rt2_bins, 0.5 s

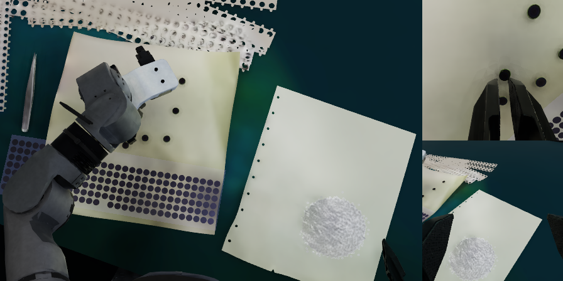R 166 -275 175, 88 40 -27, 39 -92 -6, 82. L 336 120 22, 8 -12 -99, -82 -57 0, 8. Camera 103 -18 960, 21 2 -98, 8 -100 0

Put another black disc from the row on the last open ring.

0 128 128 128 128 128 128 0 128 128 127 128 128 128 255
